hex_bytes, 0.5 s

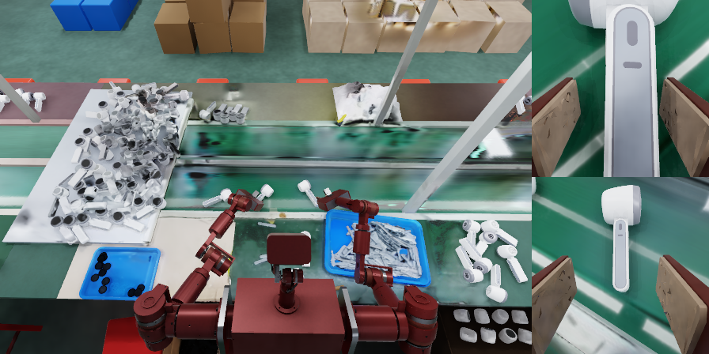R 279 1255 739, -35 73 60, 87 1 49, 46. L -62 1365 785, 38 81 45, 76 1 -65, 46. Camera 1363, -1 82 57, 100 1 0

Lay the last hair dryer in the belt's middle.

80080080080080080060E8377FE71480280180265F
